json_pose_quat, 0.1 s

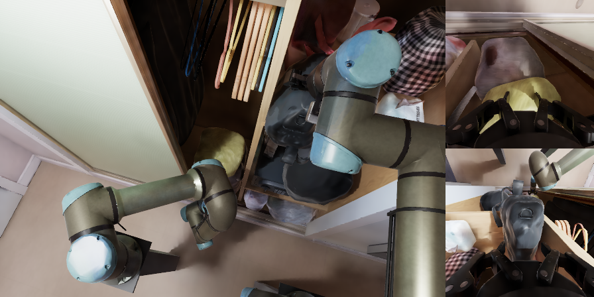R 512 -125 1429, 44 8 -90, 0 100 8, 86. L 511 151 471, 68 18 -71, 0 97 25, 62. Camera 82 -30 2010, 36 11 -93, 28 -96 0
{"right": {"position": [0.512, -0.125, 1.429], "rotation": [0.223, 0.010, 0.974, 0.041], "gripper": 0.086}, "left": {"position": [0.511, 0.151, 0.471], "rotation": [0.364, 0.046, 0.923, 0.117], "gripper": 0.062}}

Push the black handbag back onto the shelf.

{"right": {"position": [0.519, -0.125, 1.422], "rotation": [0.224, 0.010, 0.974, 0.042], "gripper": 0.087}}
